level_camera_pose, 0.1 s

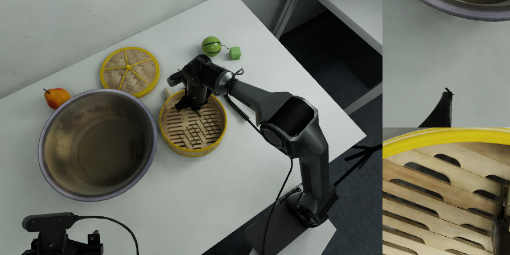R 22 741 349, 0 100 -1, 84 0 54, 6. L -251 601 -38, -11 94 34, 99 9 7, 77. Camera 783, 1 94 35, 100 -1 0
R505685337500600499584500554006 L437650240489594534599509507077

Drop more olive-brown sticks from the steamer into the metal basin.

R493673330482598494586519547000 L437650240489593534599509507078
